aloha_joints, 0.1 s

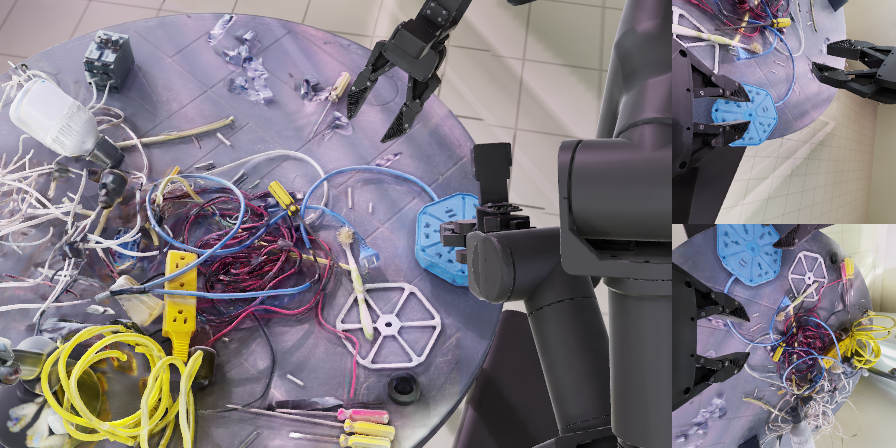R joints -11 -55 38 -139 2 58 40, 375 -116 135, 32 44 -84, 95 -19 26, 55. L joints 18 37 -46 -147 -6 63 -15, 189 -20 87, 30 -60 -74, -89 -45 0, 35. Camera 66 798 1192, 22 -55 -80, -93 -37 0
[0.316, 0.647, -0.805, -2.571, -0.103, 1.108, -0.262, 0.32, -0.197, -0.953, 0.658, -2.420, 0.029, 1.010, 0.703, 0.51]

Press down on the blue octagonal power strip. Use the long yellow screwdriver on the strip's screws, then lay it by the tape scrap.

[0.283, 0.640, -0.831, -2.564, -0.106, 1.123, -0.270, 0.30, -0.443, -0.915, 0.856, -2.298, 0.135, 0.946, 0.878, 0.41]
